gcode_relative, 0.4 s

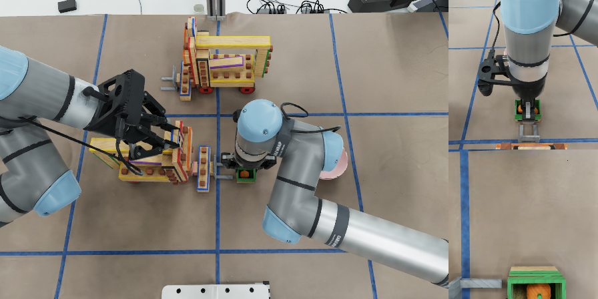R 418 -87 29, 0 0 -100, -3 -100 0, 51. L 419 80 254, 0 -66 -75, -100 3 -2, 32. Camera 186 -21 805, 35 -1 -94, -2 -100 0

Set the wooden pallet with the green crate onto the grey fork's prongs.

T1 G91 G1 X1.1 Y0.9 Z0.7 A-0.4 B-0.1 C-0.3 S64.0
T2 G91 G1 X0.0 Y0.0 Z0.0 A0.0 B0.0 C0.0 S0.2
